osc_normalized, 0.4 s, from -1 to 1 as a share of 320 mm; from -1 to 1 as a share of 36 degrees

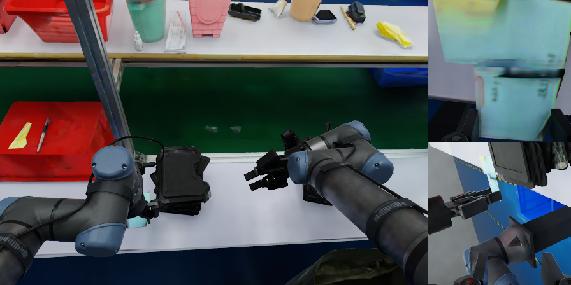R 363 -158 225, -25 89 -37, -17 -42 -89, 42. L 295 153 128, 0 0 -100, 17 -99 0, 56. Camera 1 4 904, 59 -8 -81, -5 -100 6

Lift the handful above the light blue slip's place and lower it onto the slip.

[0.018, 0.007, -0.010, 0.100, 0.051, -0.061, 0.05, 0.000, 0.000, 0.000, 0.000, 0.000, 0.000, 0.64]
